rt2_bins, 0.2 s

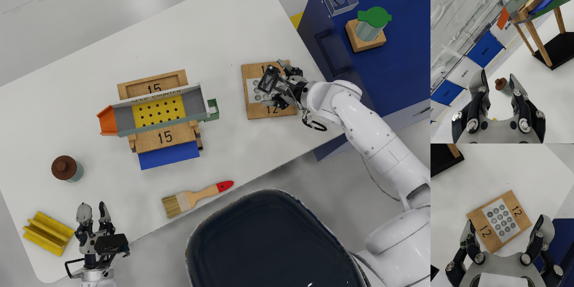R 474 -327 98, 69 26 -68, 52 -83 22, 116. L 413 240 187, 89 -44 8, -29 -69 -66, 40. Camera 195 26 1299, 17 -11 -98, -52 -85 0

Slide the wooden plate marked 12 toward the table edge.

0 131 126 121 118 148 141 0 122 113 134 144 114 111 168
